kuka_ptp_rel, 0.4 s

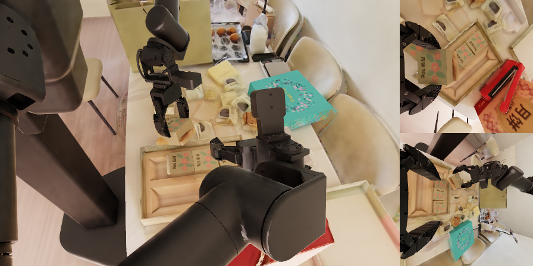R joints -33 -73 39 -112 -38 17 66, 386 -187 354, -4 76 -64, 100 4 -2, 104. L joints -81 38 -117 -128 119 19 49, 240 -12 192, 12 -37 -92, -65 -73 21, 86. Camera 243 -513 838, 9 59 -80, 99 -15 0

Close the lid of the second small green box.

R: PTP_REL {A1 -0.18, A2 -0.05, A3 -0.11, A4 -0.07, A5 0.06, A6 0.03, A7 0.12}
R: GRIP(103.3)
L: PTP_REL {A1 7.71, A2 -7.52, A3 4.05, A4 4.21, A5 12.62, A6 -8.70, A7 13.74}
L: GRIP(81.0)
